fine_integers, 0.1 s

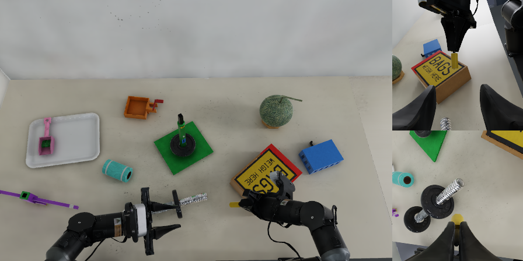R 176 -152 185, 29 60 -74, -33 -66 -67, 5. L 135 47 236, 16 -95 -28, -96 -8 -29, 43. Camera -2 -7 1046, 43 -1 -90, -2 -100 0
17568,-15181,18510,-23559,5548,-2039,506,13535,4666,23610,13860,-15858,13504,4255

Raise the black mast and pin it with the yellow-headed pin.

16578,-11084,19863,-22253,5463,-1407,0,13544,4671,23609,13864,-15854,13505,4233
